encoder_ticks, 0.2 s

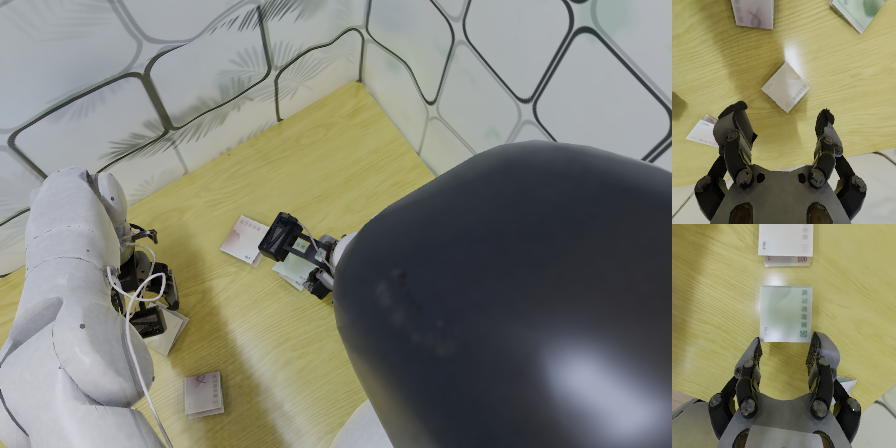R joints -40 -55 15 -112 -44 44 68, 366 -43 68, 37 20 -91, 48 -88 0, 65. L joints -14 -88 72 -45 113 4 70, 461 223 87, -33 9 -94, 27 96 0, 86. Camera 114 87 1049, 29 -19 -94, -55 -84 0
1597,1419,2217,776,1551,2550,2826,65,1894,1050,2870,1532,3330,2092,2844,86

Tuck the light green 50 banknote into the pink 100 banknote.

1592,1398,2219,817,1556,2536,2810,61,1906,1027,2876,1550,3358,2133,2850,85
